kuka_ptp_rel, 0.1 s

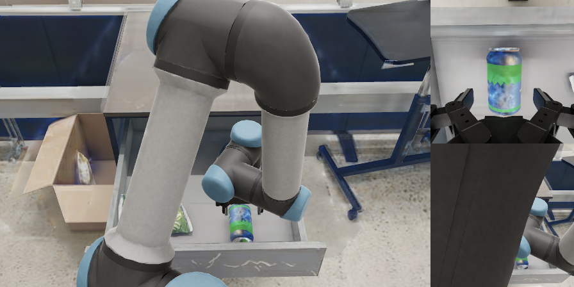R joints -212 -52 132 -169 -90 149, 438 -116 -122, 0 0 -100, 2 100 0, 83. Camera -283 -12 829, 72 -3 -69, -4 -100 0

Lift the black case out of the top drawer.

PTP_REL {A1 0.46, A2 0.60, A3 -1.63, A4 -1.16, A5 -1.48, A6 -0.80}
GRIP(42.0)
